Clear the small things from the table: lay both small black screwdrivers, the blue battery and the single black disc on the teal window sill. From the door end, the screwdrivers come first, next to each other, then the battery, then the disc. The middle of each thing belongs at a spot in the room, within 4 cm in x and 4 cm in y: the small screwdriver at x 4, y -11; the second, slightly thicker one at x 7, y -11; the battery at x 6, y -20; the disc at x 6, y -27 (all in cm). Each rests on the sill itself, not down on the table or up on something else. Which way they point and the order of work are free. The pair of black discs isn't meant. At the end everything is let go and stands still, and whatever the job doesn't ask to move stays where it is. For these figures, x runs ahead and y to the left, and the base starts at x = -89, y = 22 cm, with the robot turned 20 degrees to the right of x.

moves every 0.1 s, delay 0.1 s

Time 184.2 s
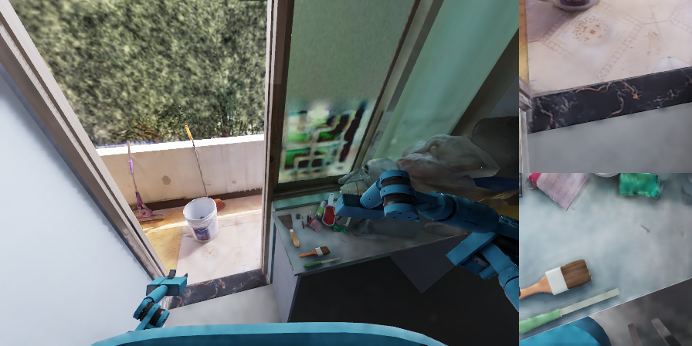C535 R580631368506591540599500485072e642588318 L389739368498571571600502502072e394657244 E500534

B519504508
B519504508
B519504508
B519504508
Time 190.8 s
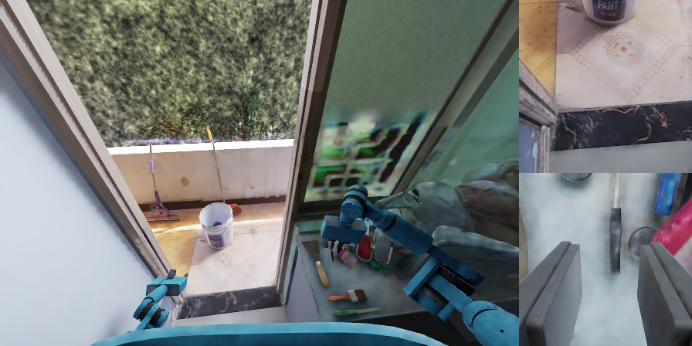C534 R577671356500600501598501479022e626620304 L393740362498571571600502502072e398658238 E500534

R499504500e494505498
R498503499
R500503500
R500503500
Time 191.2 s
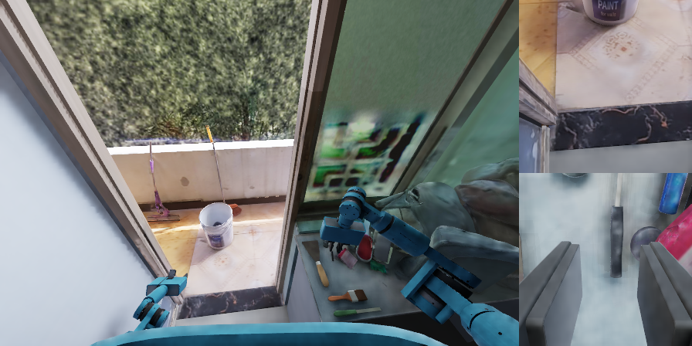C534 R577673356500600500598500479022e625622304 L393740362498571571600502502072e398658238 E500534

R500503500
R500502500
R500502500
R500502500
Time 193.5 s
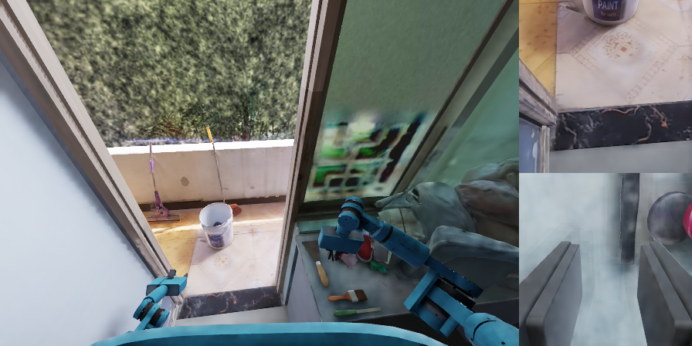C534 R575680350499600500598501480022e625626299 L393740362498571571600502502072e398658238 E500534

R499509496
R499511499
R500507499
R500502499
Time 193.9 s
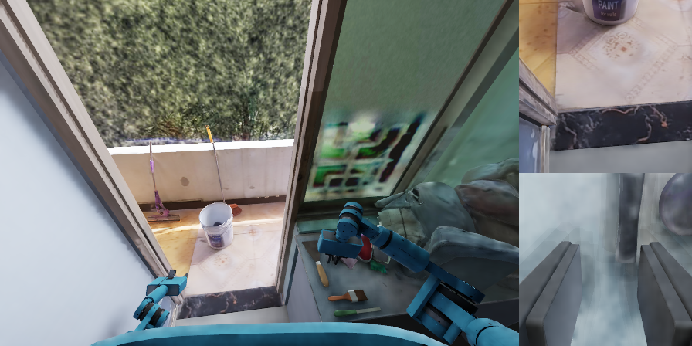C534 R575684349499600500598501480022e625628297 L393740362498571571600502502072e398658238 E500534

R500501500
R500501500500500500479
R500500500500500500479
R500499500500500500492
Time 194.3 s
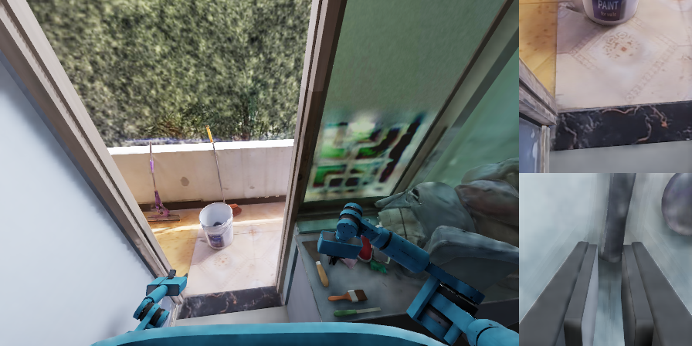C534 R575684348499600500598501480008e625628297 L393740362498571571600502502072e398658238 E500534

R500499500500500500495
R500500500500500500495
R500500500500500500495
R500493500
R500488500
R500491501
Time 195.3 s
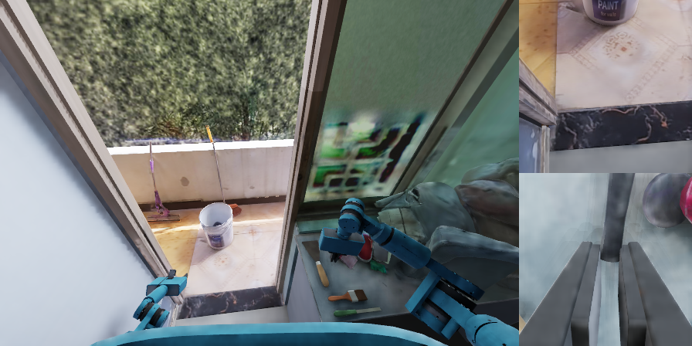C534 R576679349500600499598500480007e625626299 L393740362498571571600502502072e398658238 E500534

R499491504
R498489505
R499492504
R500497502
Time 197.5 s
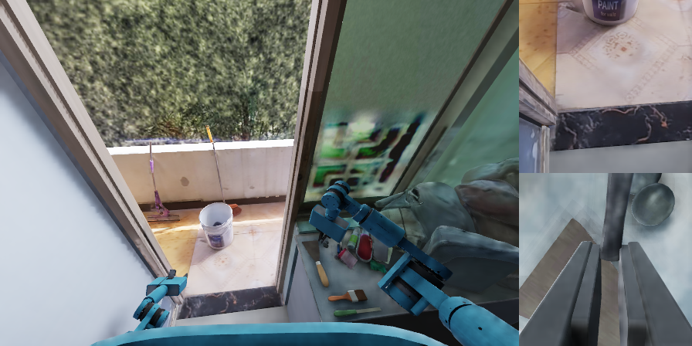C534 R567674368498600503569504428006e611621308 L393740362498571571600502502072e398658238 E500534

R494499512500511501495
R494499513501512501495
R494499512501512501495
R495499512500512501495
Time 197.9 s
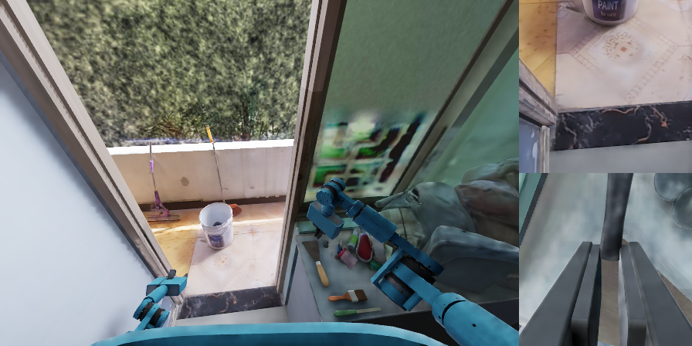C534 R565674374498600505554505416006e606620310 L393740362498571571600502502072e398658238 E500534

R494499513501512500495e483497504
R494499512501511500495e483498503
R493500511500511501495
R494499513501512501495
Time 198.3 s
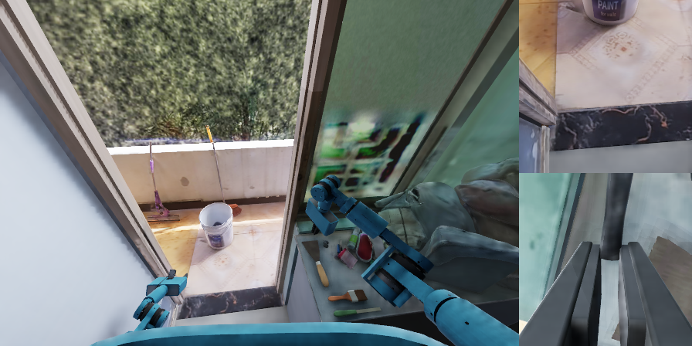C534 R563674379498600506538506408006e600618312 L393740362498571571600502502072e398658238 E500534

R494499512501512501495
R494500511500513501495
R494500512501515500495
R496499509501510500495
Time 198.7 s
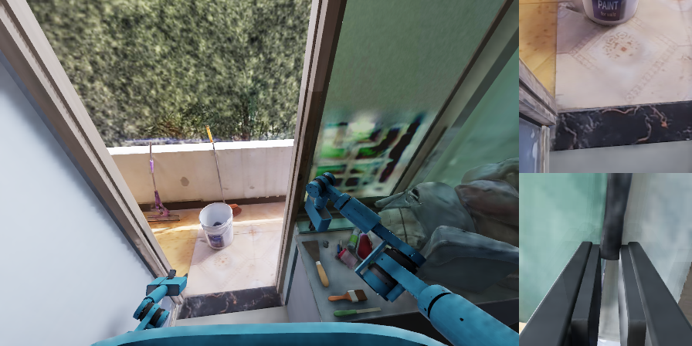C534 R560675384499600508518508402006e595615314 L393740362498571571600502502072e398658238 E500534

R496503507500504500495
R496506509
R496506508500501500495
R498507505
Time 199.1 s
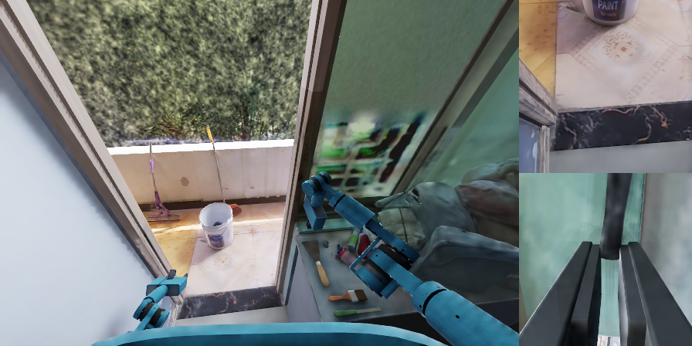C534 R559676388499600508510508401006e591613315 L393740362498571571600502502072e398658238 E500534

R499509502
R499508500
R500504500
R500502500
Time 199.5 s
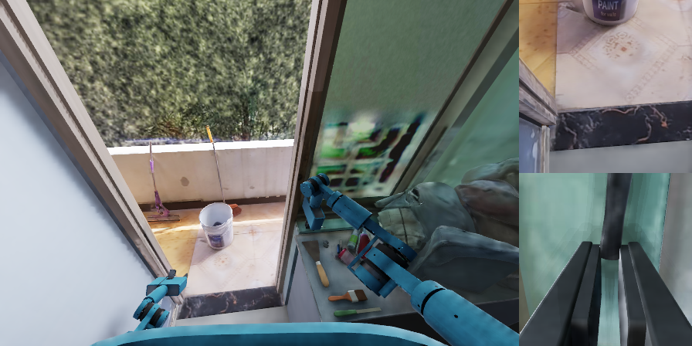C534 R558679390499600509510509401006e590612316 L393740362498571571600502502072e398658238 E500534

R500501500500500500515
R500500500500500500515
R500500500500500500507
hold
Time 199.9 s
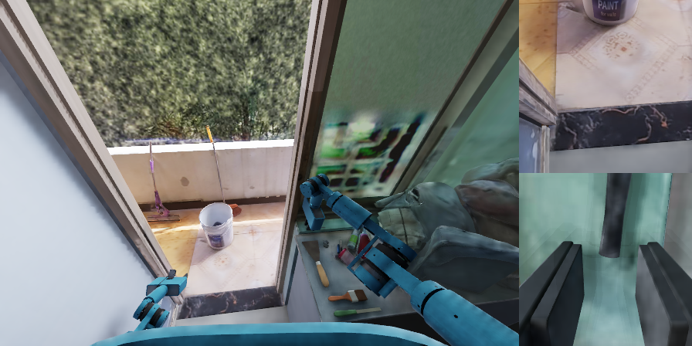C534 R558679390499600509509509401020e590613316 L393740362498571571600502502072e398658238 E500534

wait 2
R500493499
R500487499
R500487500
R501488499
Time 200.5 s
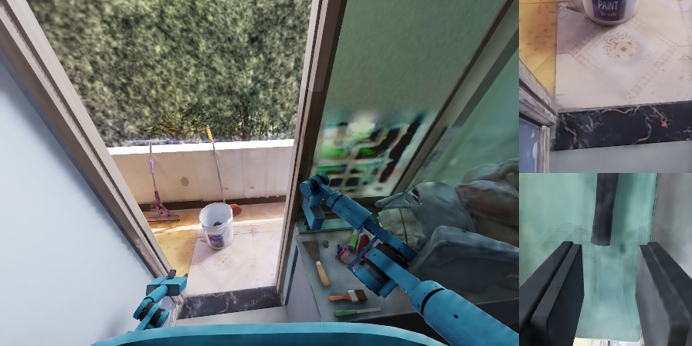C534 R557677389499600508510508401020e590612316 L393740362498571571600502502072e398658238 E500534

R502487497
R502488497
R501494499
hold
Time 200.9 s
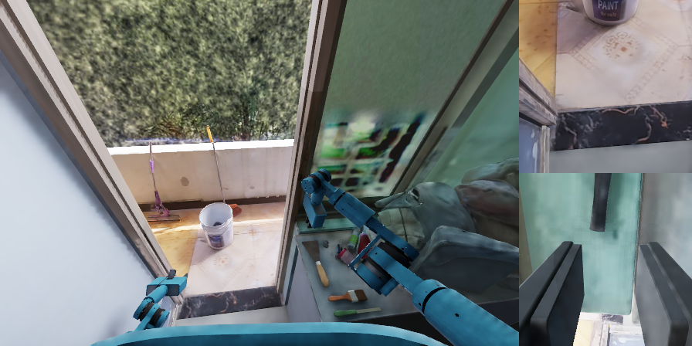C534 R558672388499600508511508401020e591612316 L393740362498571571600502502072e398658238 E500534

hold
hold
R505500497500495500500
R510500494499490500500
R511499494499491500500
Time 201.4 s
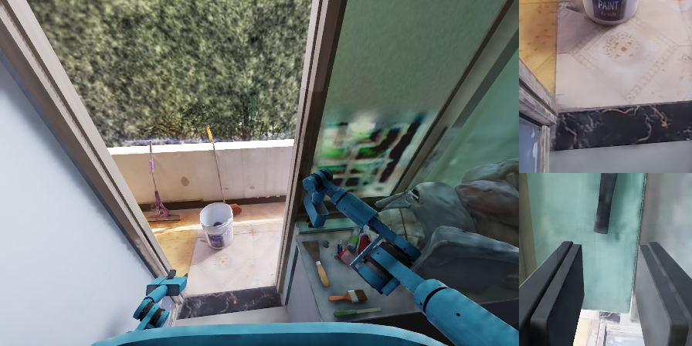C534 R559671387499600509516509402020e593612316 L393740362498571571600502502072e398658238 E500534

R511500494500491499500
R511500493500489499500
R512500493499488500500
R508500496499494500500
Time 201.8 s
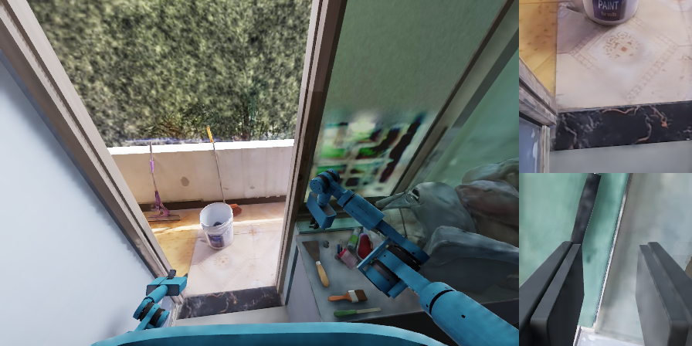C534 R564671385498600507532508405020e599614315 L393740362498571571600502502072e398658238 E500534

R508500496500494499500
R510500494500490499500
R512501493499489500500
R507500496499494500500
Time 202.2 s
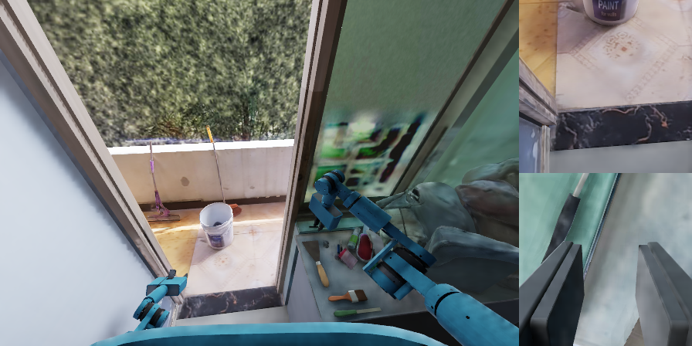C534 R568671382498600506544507410020e603616314 L393740362498571571600502502072e398658238 E500534

R508500496500494499500e502505496
R510500493500489499500e506506495
R511500492499489500500
R508500496499494500500
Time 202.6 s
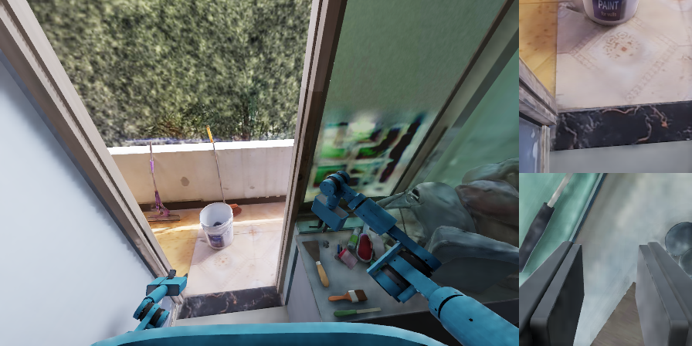C534 R572671380498600505556506417020e606617312 L393740362498571571600502502072e398658238 E500534

R507500496500494500500
R510500494500490499500
R513500493499489499500
R507500496499494500500
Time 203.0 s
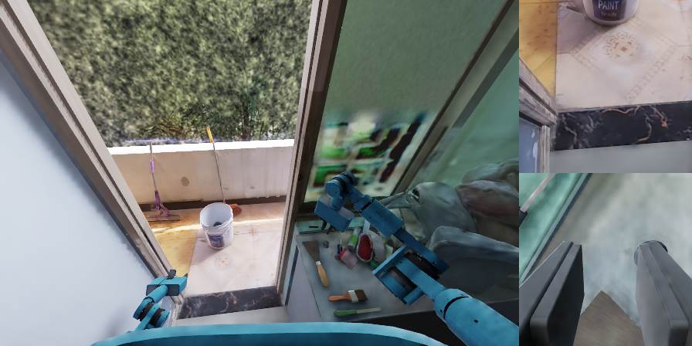C534 R576671378498600504567505426020e610618311 L393740362498571571600502502072e398658238 E500534

R507500496500494500500
R510500493500490499500
R513500493499489499500
R508500496499493500500
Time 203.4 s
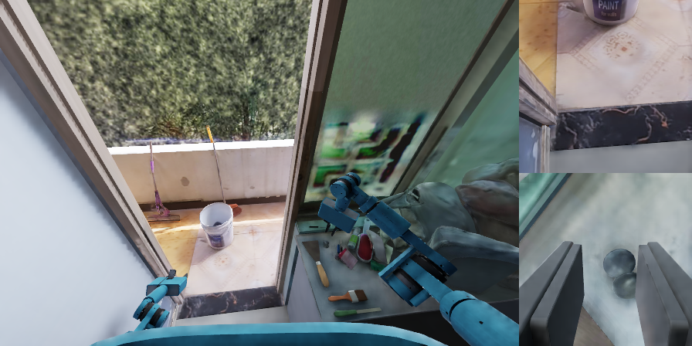C534 R580671375498600503576504435020e614619310 L393740362498571571600502502072e398658238 E500534

R508500496500494500500e502504496
R510500494500490499500e504505495
R509500494499490500500
R507500496499494500500
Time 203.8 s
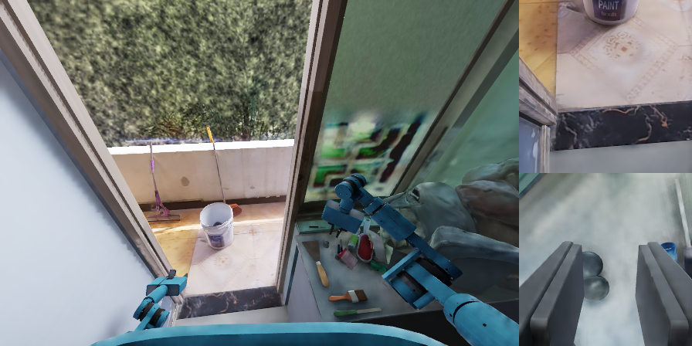C534 R584671373498600502584503446020e617620308 L393740362498571571600502502072e398658238 E500534

R507500496500495499500
R508500495500492499500
R508500495499493500500
R507499496500494500500
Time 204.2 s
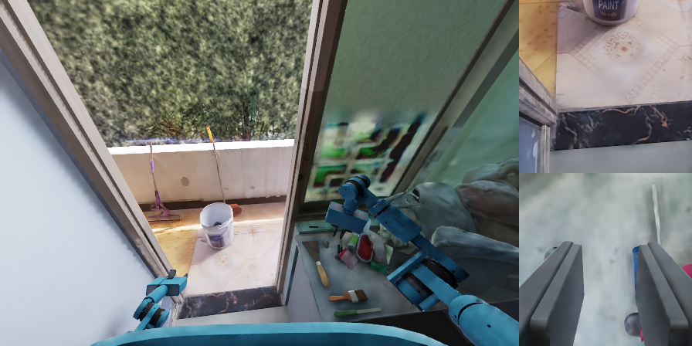C534 R587671371499600501589502455020e620620307 L393740362498571571600502502072e398658238 E500534

R506500496500494500500
R504500498499497500500
R504500498500496499495
R504500498500494499495
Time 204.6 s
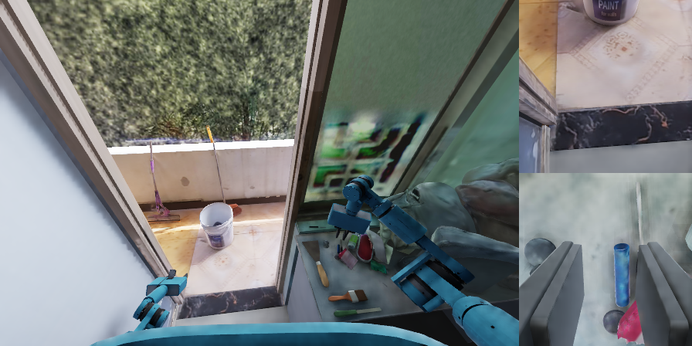C534 R589671370498600501592502462019e622620306 L393740362498571571600502502072e398658238 E500534

R505500498500495500500
R504500498500495500500
R504500498499495500500e499503498
R503500498499496500500e499503498
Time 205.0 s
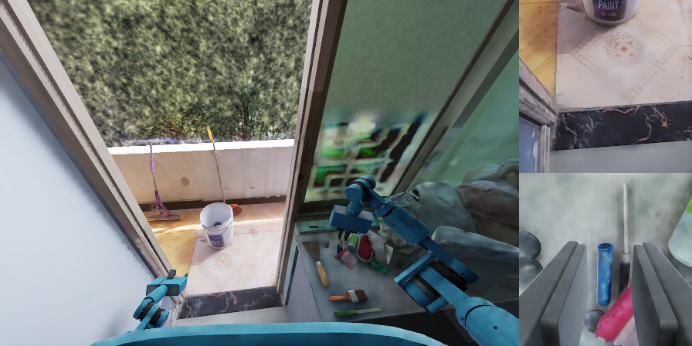C534 R591671369499600500595501470017e624620306 L393740362498571571600502502072e398658238 E500534

R503501498500497500500
R502502498
R502502499
R501502500
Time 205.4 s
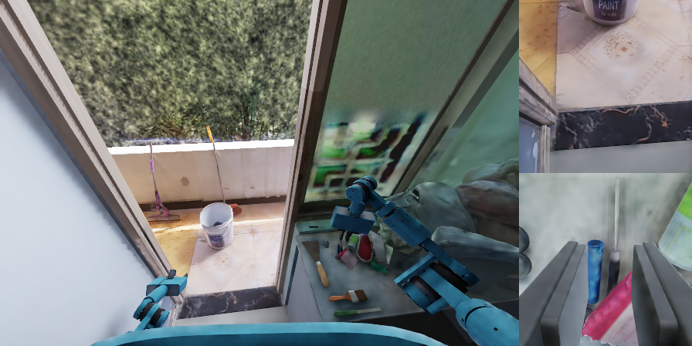C534 R592672368499600500596501473017e624621305 L393740362498571571600502502072e398658238 E500534

R501502499
R501502499
R501502500
R501502499
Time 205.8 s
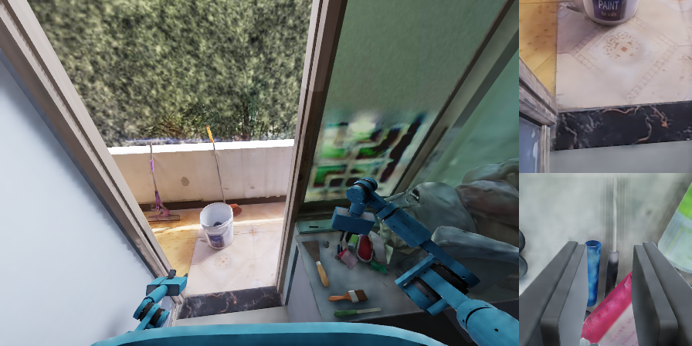C534 R592673368499600500596501473017e624621305 L393740362498571571600502502072e398658238 E500534

R501502499
R501502500
R501502500
R501502499
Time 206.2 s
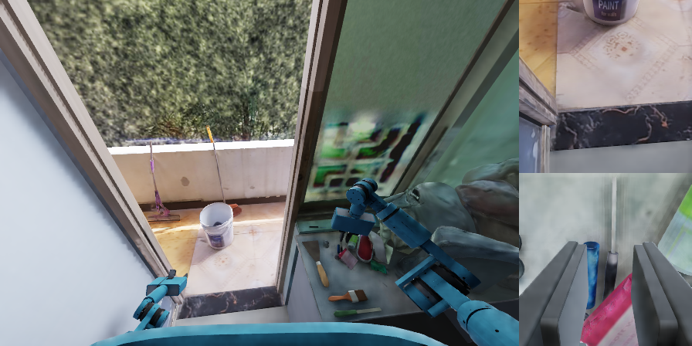C534 R592674368499600500596501473017e625622304 L393740362498571571600502502072e398658238 E500534

R500502499
hold
hold
hold
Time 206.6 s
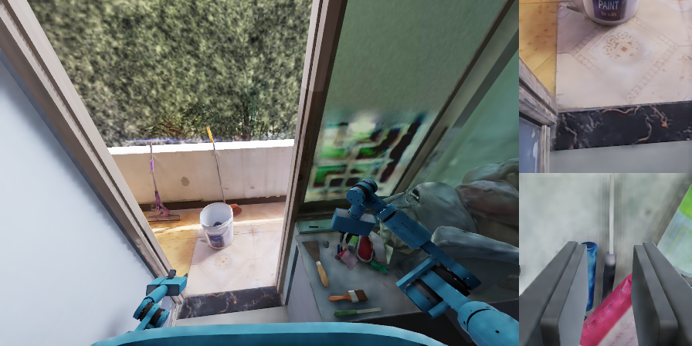C534 R592674367499600500596501473017e625622304 L393740362498571571600502502072e398658238 E500534

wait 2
R501505503
R502510506
R502511506
R502507504
R502508503500501500500
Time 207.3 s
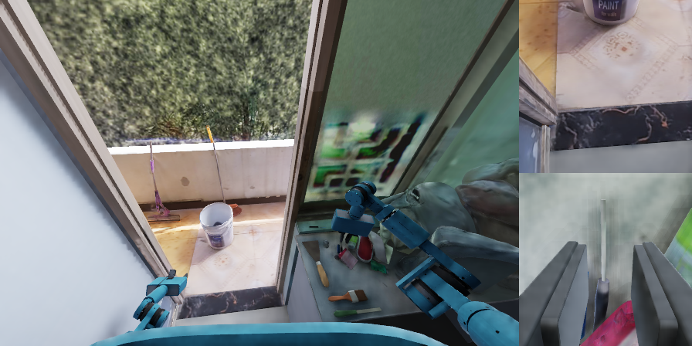C534 R594678370499600500596501473017e624622304 L393740362498571571600502502072e398658238 E500534

R501511503
R500509502
R500508501
R500510500
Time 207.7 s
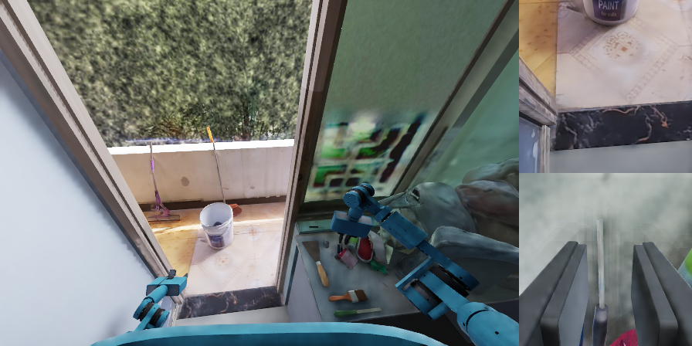C534 R594682371499600500596501472017e624622304 L393740362498571571600502502072e398658238 E500534

R500507500
R500503499
R500501500500500499484
R500500500500500499484
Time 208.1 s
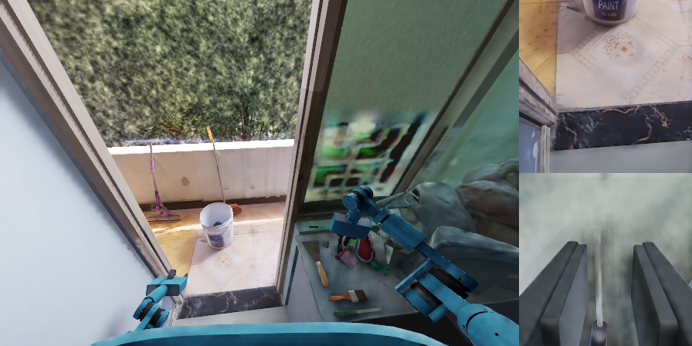C534 R595685371499600500596501472011e623623303 L393740362498571571600502502072e398658238 E500534

hold
hold
hold
hold
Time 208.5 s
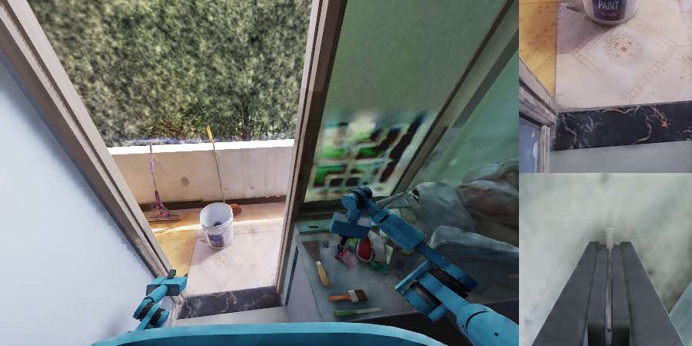C534 R594685371500600500596500473001e623623303 L393740362498571571600502502072e398658238 E500534

R502498503
R503495506
R504495509
R505498510
R503498509
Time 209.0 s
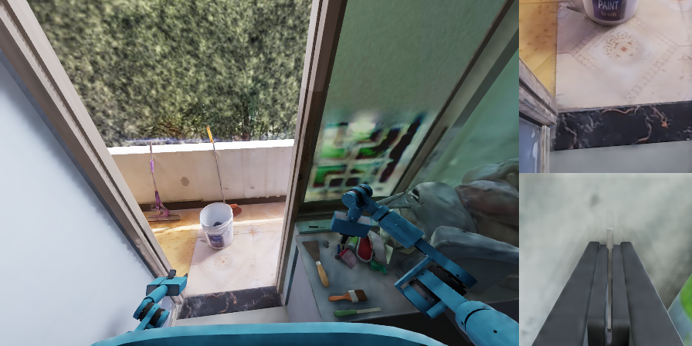C534 R596684373500600500596500472001e623622305 L393740362498571571600502502072e398658238 E500534

R500493507
R498488505
R497486504
R498488504
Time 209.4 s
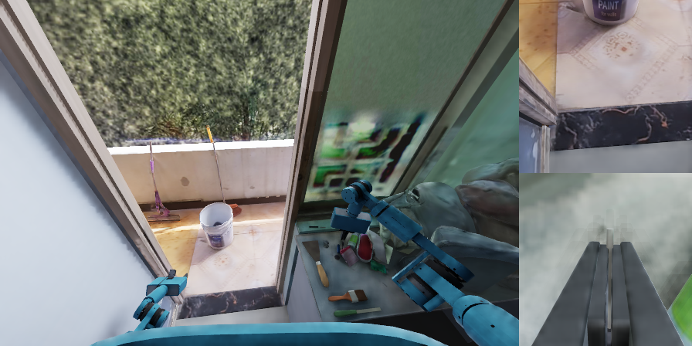C534 R596681376500600500596500472001e622619307 L393740362498571571600502502072e398658238 E500534

R497488504
R496487503
R497488503
R499493502
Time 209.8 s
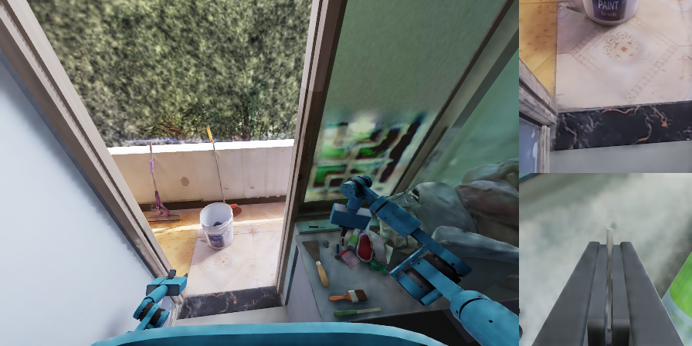C534 R595676377501600500596499472001e621617309 L393740362498571571600502502072e398658238 E500534

R499498501
hold
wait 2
R496499504500507501500
R491499508501514501500
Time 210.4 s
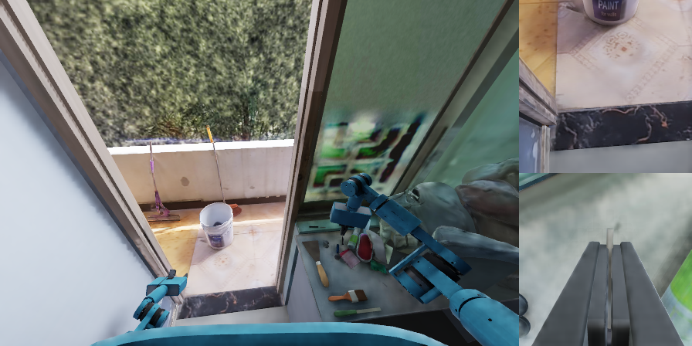C534 R594675378500600500595500470001e620616310 L393740362498571571600502502072e398658238 E500534

R492499506501510501500
R492499505501510501500
R491499508501514500500
R492499506500509500500
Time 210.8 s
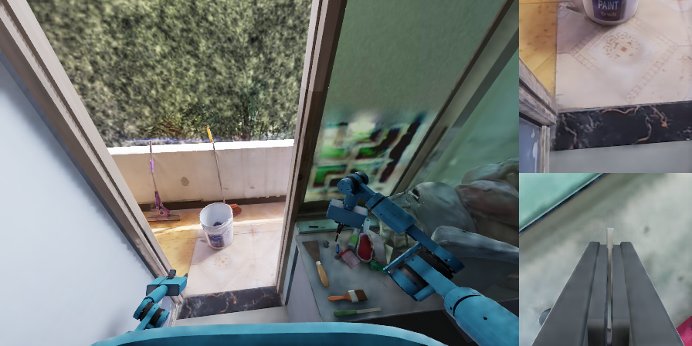C534 R591675380499600501588501452001e617616311 L393740362498571571600502502072e398658238 E500534

R491499506500510501500
R490499508501515501500
R492499505501510501500
R492499506501510501500
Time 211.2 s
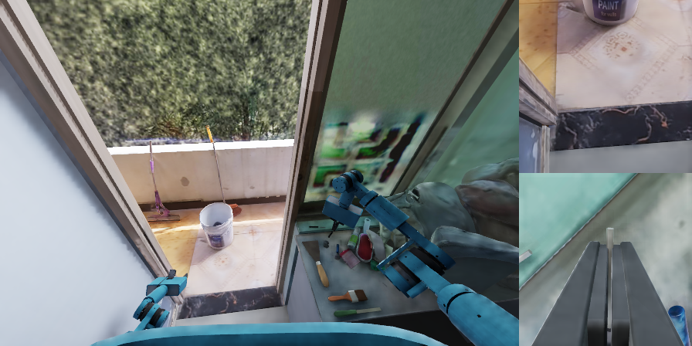C534 R587674383498600502578503437001e612615313 L393740362498571571600502502072e398658238 E500534

R490499508501514500500
R492499506501510500500
R492499506501510501500
R490499508501514501500e484499503
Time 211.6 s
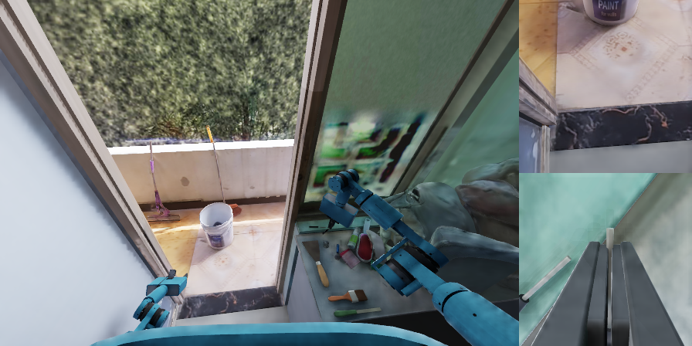C534 R583674386498600504565504424001e609614314 L393740362498571571600502502072e398658238 E500534

R492499506500510501500e485500502
R491500505500510501500
R489499508501514500500
R491499505501510501500
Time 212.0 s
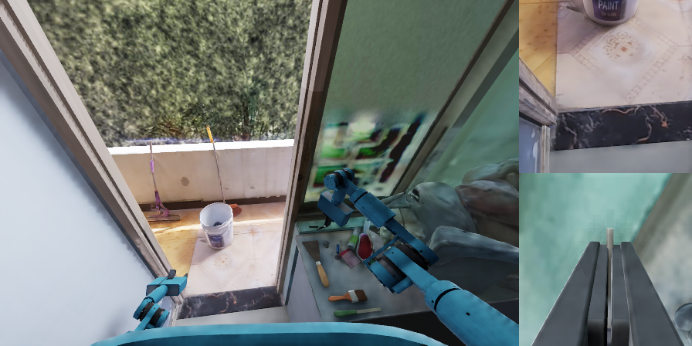C534 R580674389498600505549506413001e603614315 L393740362498571571600502502072e398658238 E500534

R492499505501510501500
R491500508501515501500
R492500505500510500500
R493500504500510500500
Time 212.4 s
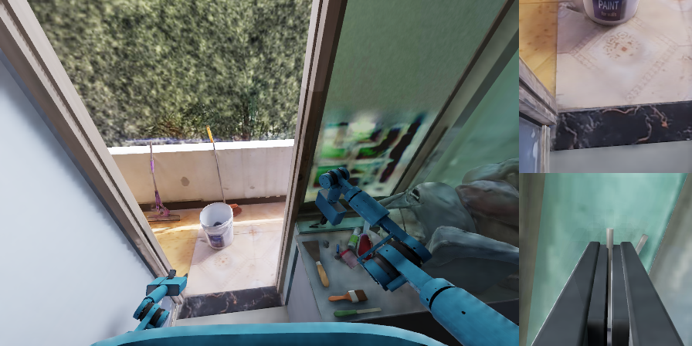C534 R576674392498600507532507406001e599613316 L393740362498571571600502502072e398658238 E500534

R492500507501516501500
R491504507501510501500
R491507506
R493506505
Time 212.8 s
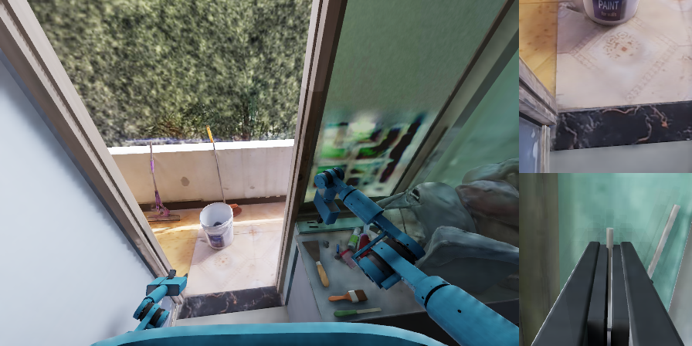C534 R573676395499600508517508402001e595611317 L393740362498571571600502502072e398658238 E500534

R496507502
R499509500
R500508500
R500504500
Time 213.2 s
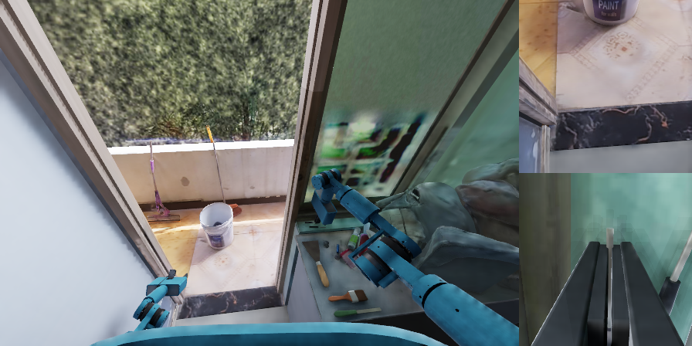C534 R571678396498600509517509402001e593610318 L393740362498571571600502502072e398658238 E500534

R500501500
R500501500500500500514
R500500500500500500514
R500500500500500500506
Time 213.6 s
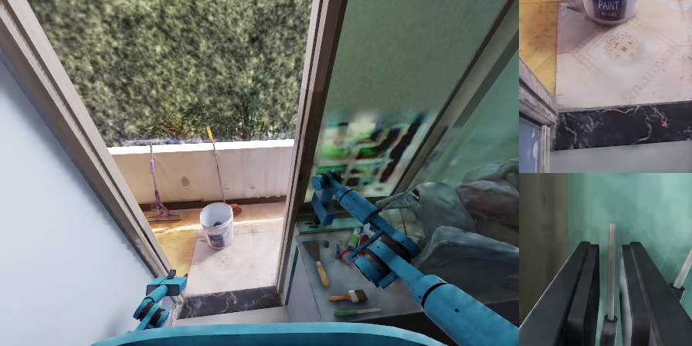C534 R571679396498600509516509402011e592610318 L393740362498571571600502502072e398658238 E500534

hold
hold
hold
R500494500
R500487500
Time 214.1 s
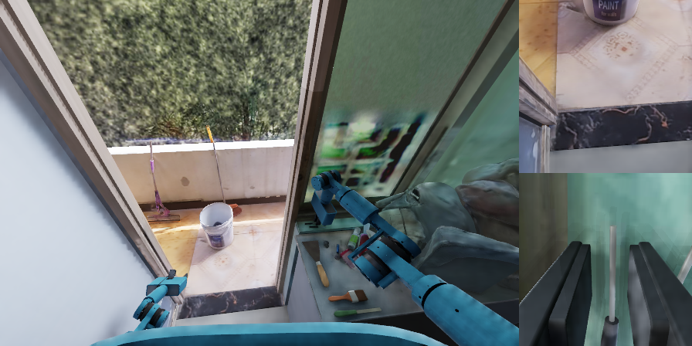C534 R571679396498600509517509402014e592610318 L393740362498571571600502502072e398658238 E500534

R500487500
R502488499
R503487498
R503488498
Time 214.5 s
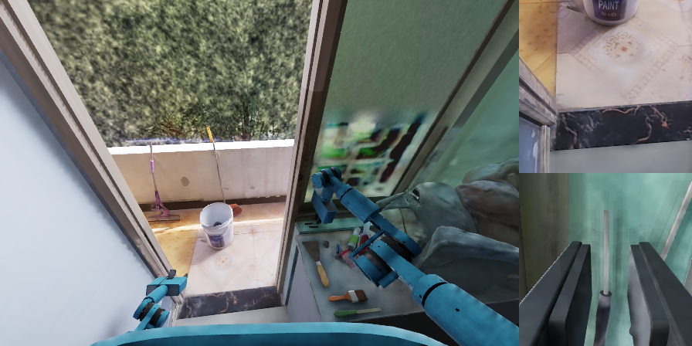C534 R571674395499600508517508402014e593610318 L393740362498571571600502502072e398658238 E500534

R502494499
hold
hold
hold
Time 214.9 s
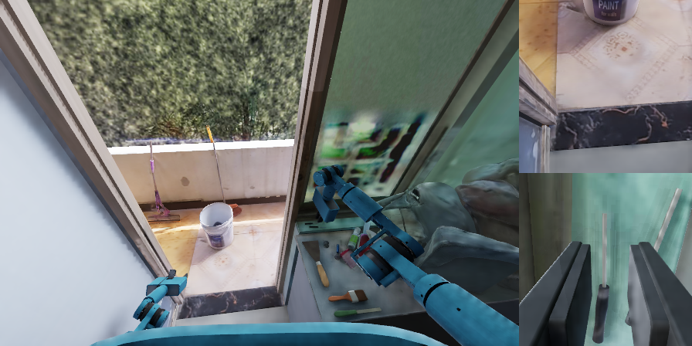C534 R572672395499600509517509402014e595610318 L393740362498571571600502502072e398658238 E500534

R503500495499495499500
R506501490499489499500
R505501491500491500500
R506501490499491500500
R507501489499488499500
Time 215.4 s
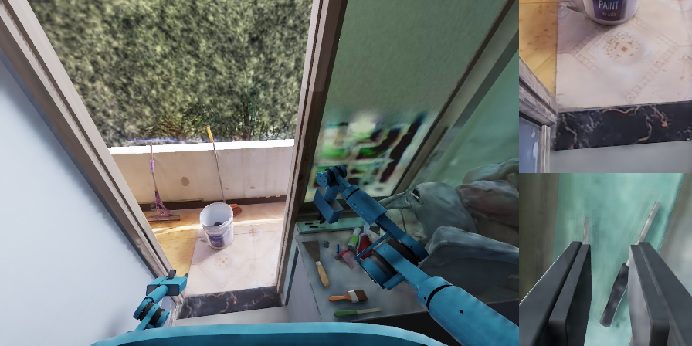C534 R574671392498600508530508405014e598612316 L393740362498571571600502502072e398658238 E500534

R507501490500489499500
R506501489499489500505
R507501488499489500505
R507501489499490499500
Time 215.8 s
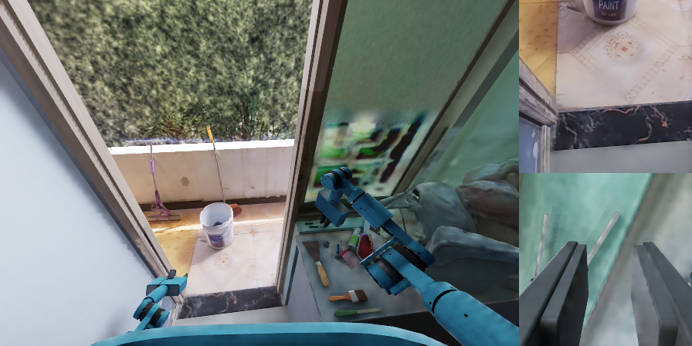C534 R576672387498600506547507412018e602615314 L393740362498571571600502502072e398658238 E500534

R507501489499489499500
R507501489500488500500
R507502490500490500500
R507501489499490499500
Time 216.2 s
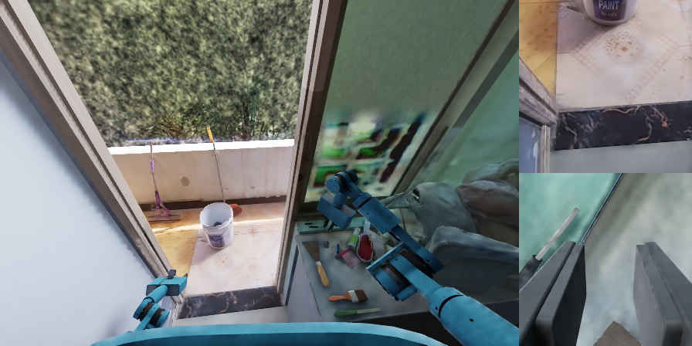C534 R579672382497600505561506421019e607618312 L393740362498571571600502502072e398658238 E500534

R507501488499488499500
R506501489499489499500
R507501489499490499505
R507501490499489500505
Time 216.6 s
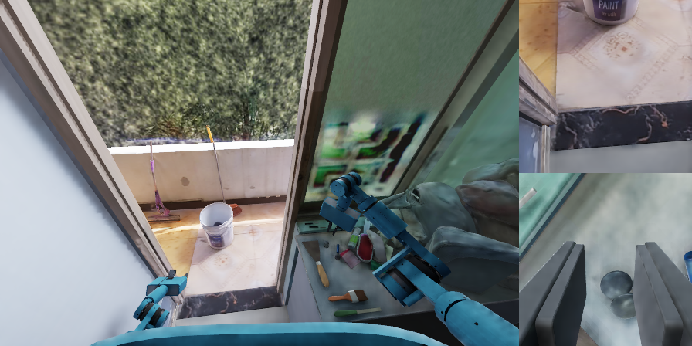C534 R582672377498600503574503433020e611620310 L393740362498571571600502502072e398658238 E500534

R506501490499490500500
R504500494500494499500
R504501494500494499500
R504501493500493500500
